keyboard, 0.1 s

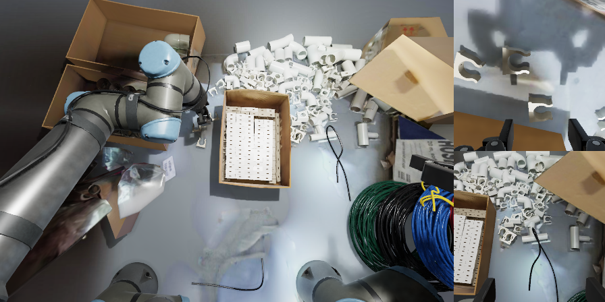R 360 331 43, -2 89 45, 100 0 4, 88. L -62 656 249, 21 98 3, -20 2 98, 56. Camera 730, 1 99 17, 100 -1 0

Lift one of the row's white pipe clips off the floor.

L> f2 x1
